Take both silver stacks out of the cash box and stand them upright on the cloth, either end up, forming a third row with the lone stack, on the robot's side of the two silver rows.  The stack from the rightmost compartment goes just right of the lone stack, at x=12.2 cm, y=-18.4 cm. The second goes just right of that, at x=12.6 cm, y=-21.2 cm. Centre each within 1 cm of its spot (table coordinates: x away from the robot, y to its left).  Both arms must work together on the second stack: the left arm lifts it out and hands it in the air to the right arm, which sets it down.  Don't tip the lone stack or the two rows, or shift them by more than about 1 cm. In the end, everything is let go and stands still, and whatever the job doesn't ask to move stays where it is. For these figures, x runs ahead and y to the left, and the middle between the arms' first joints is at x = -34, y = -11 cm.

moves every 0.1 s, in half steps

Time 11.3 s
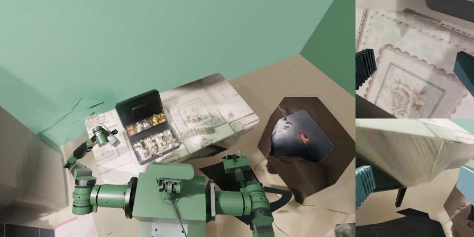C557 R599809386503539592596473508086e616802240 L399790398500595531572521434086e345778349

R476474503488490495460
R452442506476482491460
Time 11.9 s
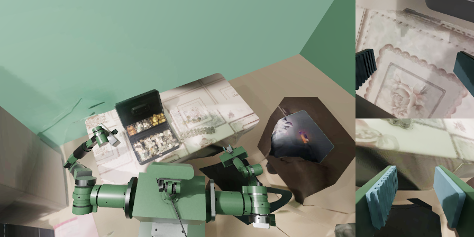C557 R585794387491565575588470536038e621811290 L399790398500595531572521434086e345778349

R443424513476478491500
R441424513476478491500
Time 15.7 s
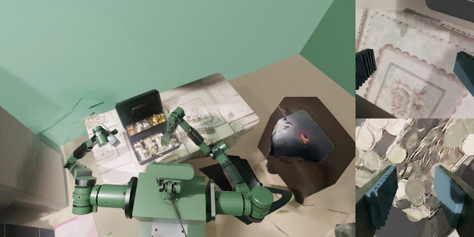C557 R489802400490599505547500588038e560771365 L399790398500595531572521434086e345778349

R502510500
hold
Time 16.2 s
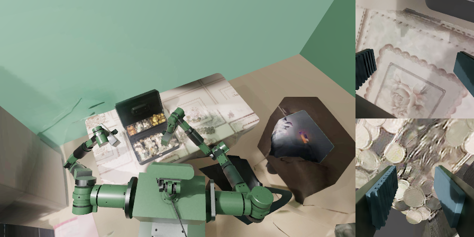C557 R490802400490599506547500588038e561772365 L399790398500595531572521434086e345778349

R541498476e544516504
R549500472e550518503
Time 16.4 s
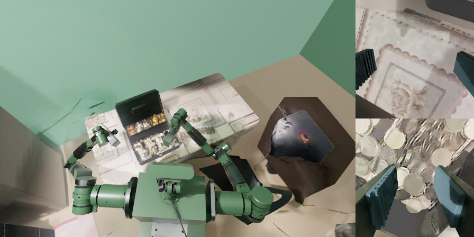C557 R494801398490599506547500588038e565773365 L399790398500595531572521434086e345778349

R527502487e528510503
R506502498
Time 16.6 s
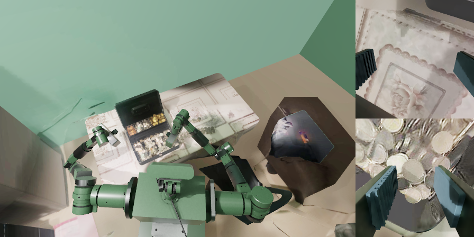C557 R496801397490599506547499588038e568774365 L399790398500595531572521434086e345778349

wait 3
R498502498
R498506496
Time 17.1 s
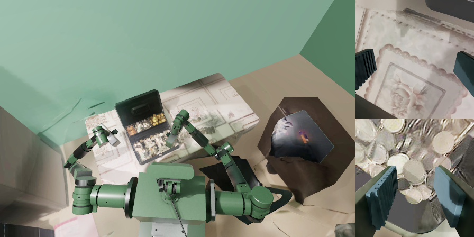C557 R496802397490599506547499588038e568774365 L399790398500595531572521434086e345778349

R498506498
R500506500
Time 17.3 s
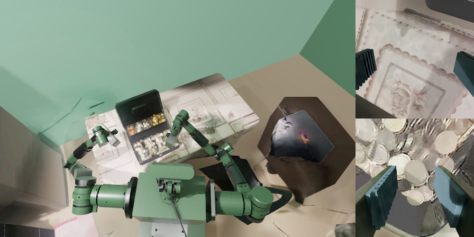C557 R496802396490599506547500588038e568774365 L399790398500595531572521434086e345778349

R500506500
R500506500
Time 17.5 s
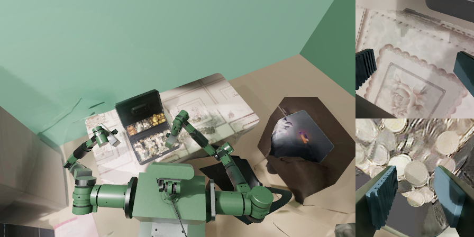C557 R496803396490599506547500588038e568774365 L399790398500595531572521434086e345778349

R500508500
R500508500
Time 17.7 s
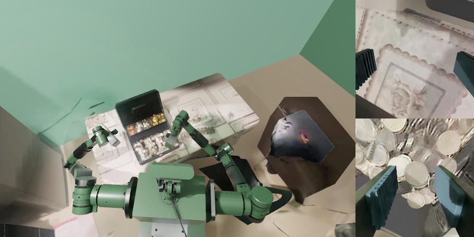C557 R496804396490599506547500588038e568775365 L399790398500595531572521434086e345778349

R500508500
R500508500e495512490
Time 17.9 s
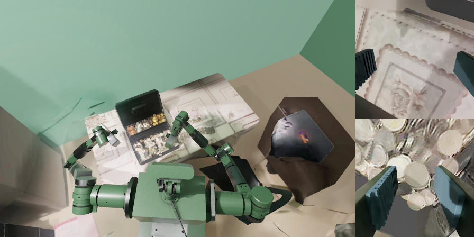C557 R496805396490599506547499588038e568775364 L399790398500595531572521434086e345778349

R500508500e495514488
R500508498
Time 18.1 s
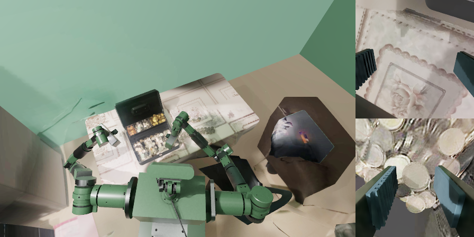C557 R496806396490599506547499588038e567777363 L399790398500595531572521434086e345778349

R500504500
hold
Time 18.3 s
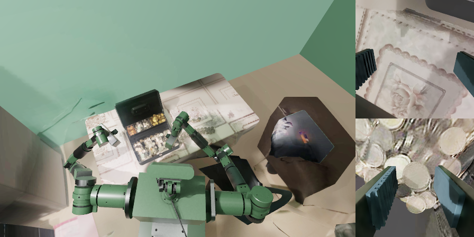C557 R496806396490599506547500588038e567777363 L399790398500595531572521434086e345778349

hold
hold
R502500500500500502462
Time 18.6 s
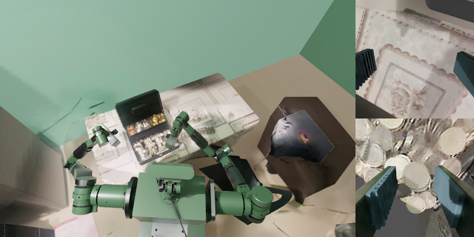C557 R496806396490599506547500588038e567777363 L399790398500595531572521434086e345778349

R500500500500500502462
R500502500500500500478
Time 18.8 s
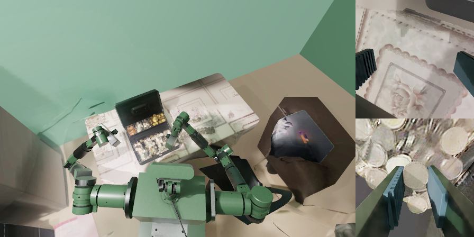C557 R496806396489599506547500588023e567777363 L399790398500595531572521434086e345778349

R500502500500500500478
R500500500500500500478
R498476502
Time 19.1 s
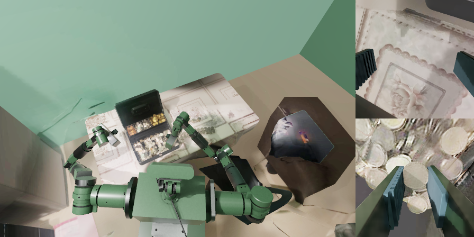C557 R496805396490599506547500588022e567777363 L399790398500595531572521434086e345778349

R494454502
R490436505
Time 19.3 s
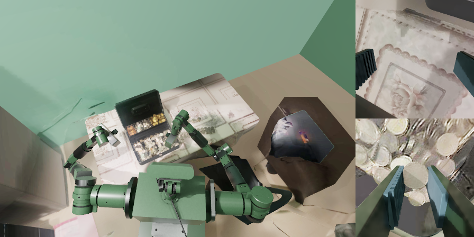C557 R495800396490599506547500588022e565774365 L399790398500595531572521434086e345778349

R488428505
R512430509504496506490
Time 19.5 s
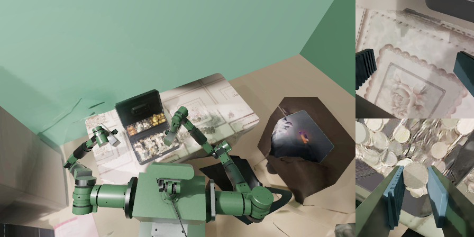C557 R495793397489599506546500589022e564770367 L399790398500595531572521434086e345778349

R537436512507494512490
R551442515509494514490
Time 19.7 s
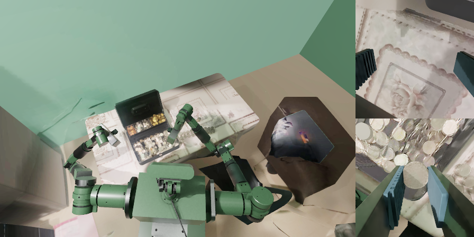C557 R498788398485599508545500589022e567769368 L399790398500595531572521434086e345778349

R549442514509494514490
R528466509504496508490
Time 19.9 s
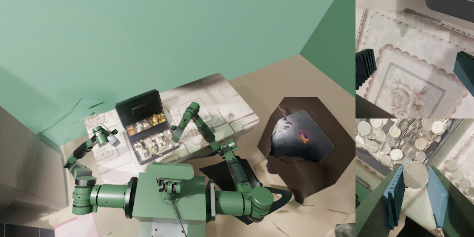C557 R503781400480597511543499590022e572768370 L399790398500595531572521434086e345778349

R508490504
hold
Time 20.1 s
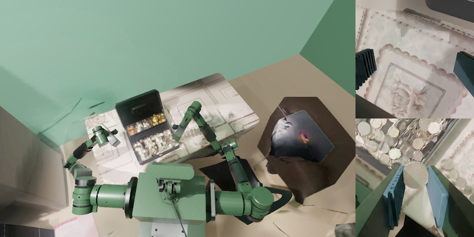C557 R504780400479597511543499590022e573768370 L399790398500595531572521434086e345778349

hold
R537552516498500494490e536522492
R608648535491500482490e599560473
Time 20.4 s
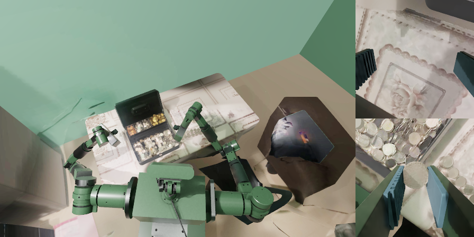C557 R510788402482598510541499591022e578771369 L399790398500595531572521434086e345778349

R630672529487502479490e610566464
R575592510491502488490e559534479
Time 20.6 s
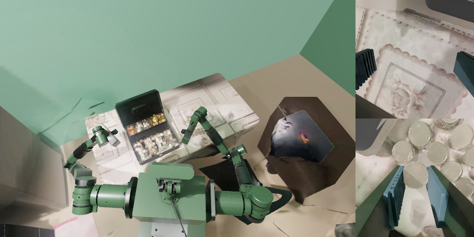C557 R522804404489599505542500591022e588778366 L399790398500595531572521434086e345778349

R518520501
hold
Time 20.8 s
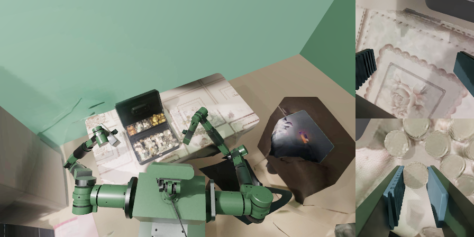C557 R523806404490599504542500591022e589778365 L399790398500595531572521434086e345778349

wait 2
R498502502
R496506502
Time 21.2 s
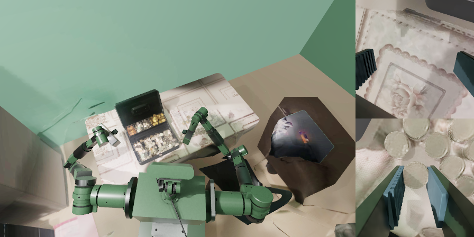C557 R523806405489599505542500591022e589778365 L399790398500595531572521434086e345778349

R496508500
R498508500
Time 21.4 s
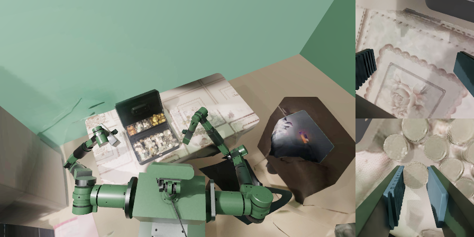C557 R522806405489599505542500591022e589778365 L399790398500595531572521434086e345778349

R500508500
R500508500
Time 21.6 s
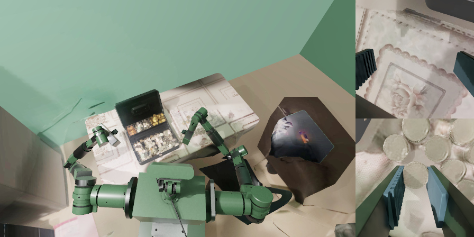C557 R522807405489599505542500591022e589779365 L399790398500595531572521434086e345778349

R500506500
R500506500
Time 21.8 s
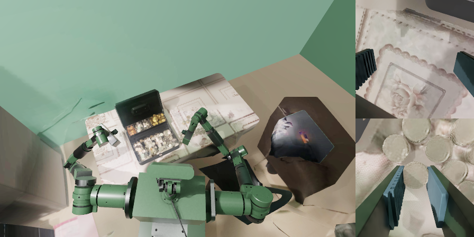C557 R522807405489599505542500591022e589779364 L399790398500595531572521434086e345778349

R502508500
R502508500
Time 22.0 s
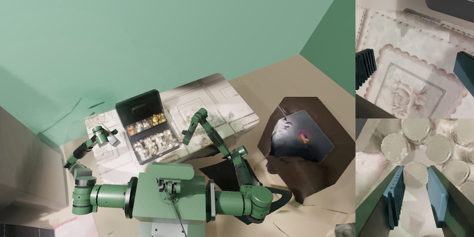C557 R522808405489599505542500591022e589779364 L399790398500595531572521434086e345778349

R500506500
R500506500
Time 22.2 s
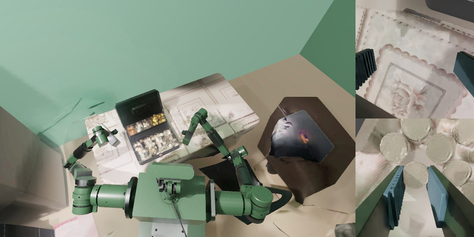C557 R522809405489599505542500591022e590780364 L399790398500595531572521434086e345778349

R500508500
R500508500
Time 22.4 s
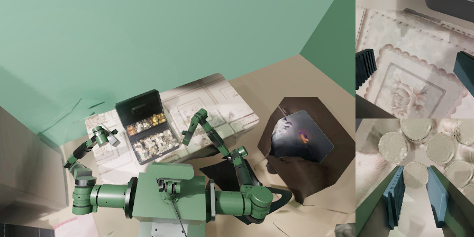C557 R522809405489599505542500591022e590780364 L399790398500595531572521434086e345778349

R500506500
R500500500
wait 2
R502498500
R502496498
hold
R500500500500500500514
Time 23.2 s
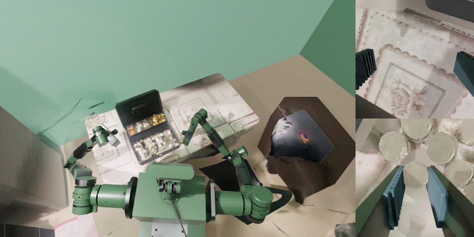C557 R522809405489599505542500591023e590780364 L399790398500595531572521434086e345778349

R500500500500500500509
R502500500500500500506
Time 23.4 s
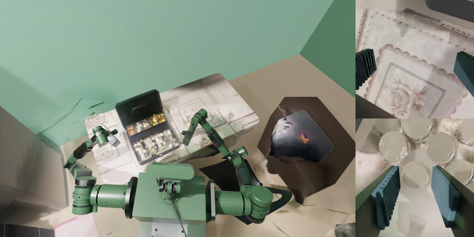C557 R522809405489599505542500591032e590780364 L399790398500595531572521434086e345778349

hold
hold
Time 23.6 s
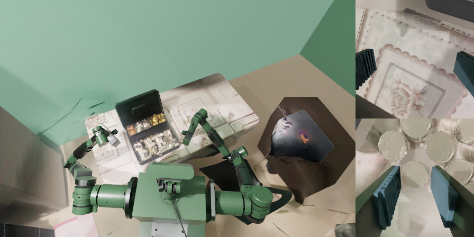C557 R522809405489599505542500591031e590780364 L399790398500595531572521434086e345778349

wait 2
R500482500
R500460500
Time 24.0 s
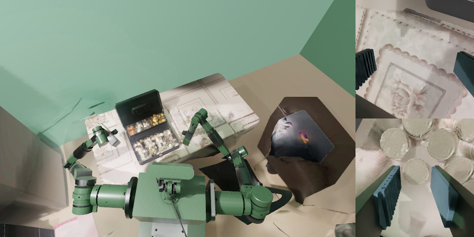C557 R523807404489599504542500591031e590779364 L399790398500595531572521434086e345778349

R514450501497506514507
R530452498491512528507
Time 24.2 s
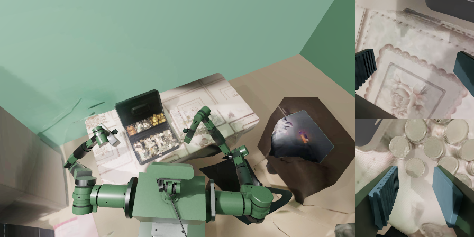C557 R524801405482598504544505590037e592779365 L399790398500595531572521434086e345778349

R540458498490516533508
R538460498490516533506
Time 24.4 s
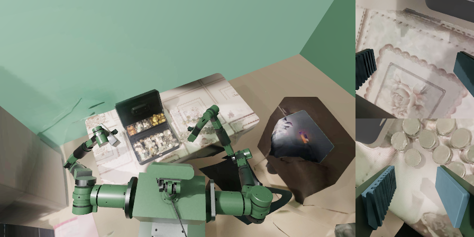C557 R528797404470596501548514587042e596781363 L399790398500595531572521434086e345778349

R522478499493510518500
R508496500
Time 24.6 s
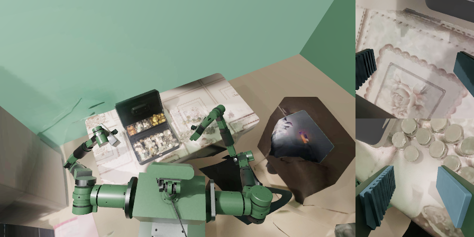C557 R530795404466594500550518585043e598782361 L399790398500595531572521434086e345778349

hold
hold
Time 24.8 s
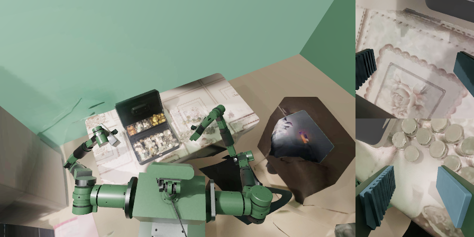C557 R530795404466594500550518585043e598782361 L399790398500595531572521434086e345778349

L520476497490514503460
L540454494482526505460
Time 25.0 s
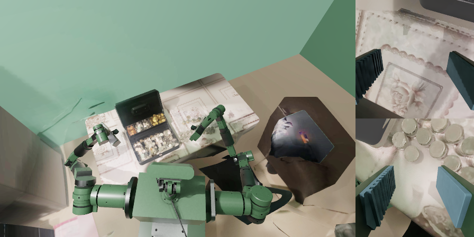C557 R530795404466594500550518585043e598782361 L402787397501597526567519428060e347775354

L548440496480530505468e510414584
L548442494480530505488e504402578
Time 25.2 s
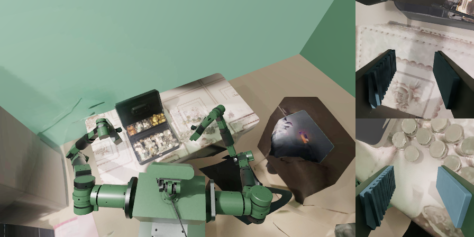C557 R530795404466594500550518585043e598782361 L407783396502598520560514421041e349769361

L542440496480530505500
L546440496480530505500
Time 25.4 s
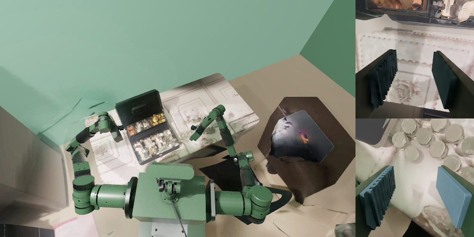C557 R530795404466594500550518585043e598782361 L410777396502599512551509415038e351760368

L530464498490518503500e512444537
L510488499e488466509
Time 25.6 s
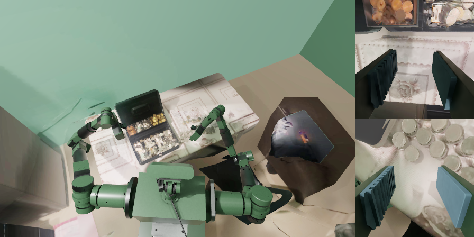C557 R530795404466594500550518585043e598782361 L415772396502600508544506410038e354754373

L496498500
hold
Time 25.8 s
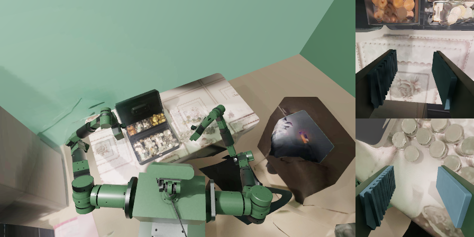C557 R530795404466594500550518585043e598782361 L414772396501600508544507411038e353753373

hold
L516508501498500500500e514504507
L558528505494502498500e547518522
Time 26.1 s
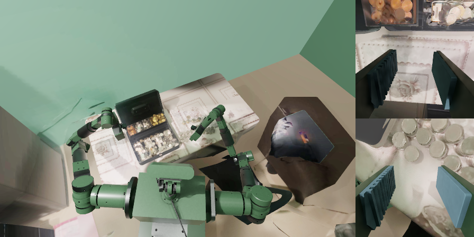C557 R530795404466594500550518585043e598782361 L417773396501600507543505410038e355754374

L612552504490504499500e590532536
L658566496488506499500e628540542
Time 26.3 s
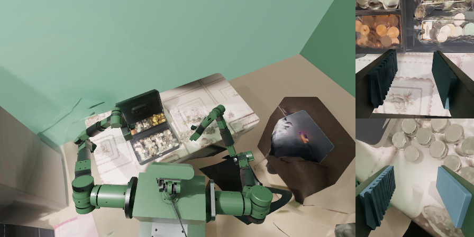C557 R530795404466594500550518585043e598782361 L425777397501600504543503410038e362756377

L683572483490510501500e652542538
L687568469496512502500e660536528
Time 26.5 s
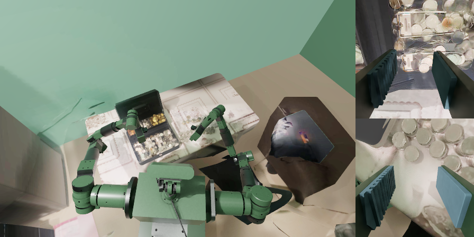C557 R530795404466594500550518585043e598782361 L449787395501600500539499408038e381761382

L672556459500512502500e651526516
L640540459500510502500e624516506
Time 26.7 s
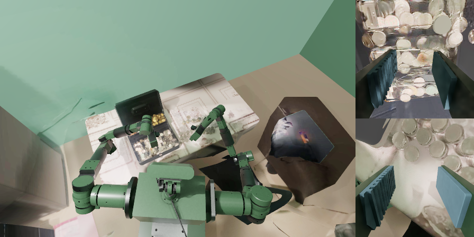C557 R530795404466594500550518585043e598782361 L466792391500600500536500407038e396764383

L587522472502506502500e578506502
L535506488e532502500
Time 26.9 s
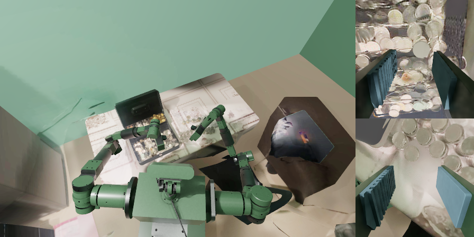C557 R530795404466594500550518585043e598782361 L474794388500600500533501406038e403764383

L506500498
hold
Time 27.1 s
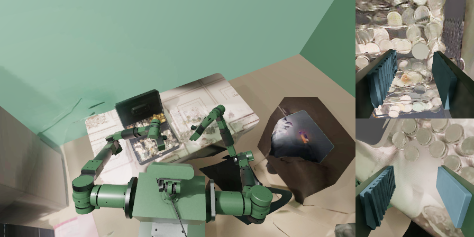C557 R530795404466594500550518585043e598782361 L474794388500600501533501406038e403764383

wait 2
L500516498e502516492
L502544494e503544474
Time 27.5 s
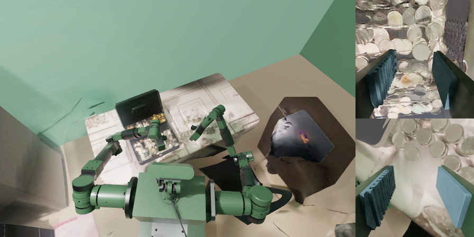C557 R530795404466594500550518585043e598782361 L474795388500600501534501406038e403766383

L501550490e502550470
L500528492e501526484
